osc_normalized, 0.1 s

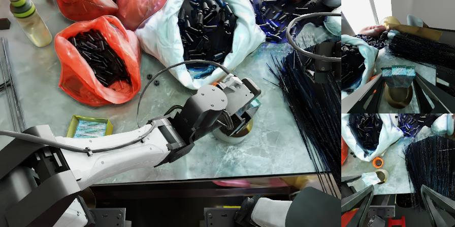R 275 -331 325, 49 0 -87, 0 -100 1, 98. L 273 -194 197, 53 -79 -30, -83 -56 0, 61. Camera -2 -4 697, 43 -2 -90, 0 -100 2

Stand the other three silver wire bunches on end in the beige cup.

[0.000, 0.000, 0.000, 0.000, 0.000, 0.000, -1.00, 0.000, -0.001, -0.069, 0.000, 0.000, 0.000, 0.60]
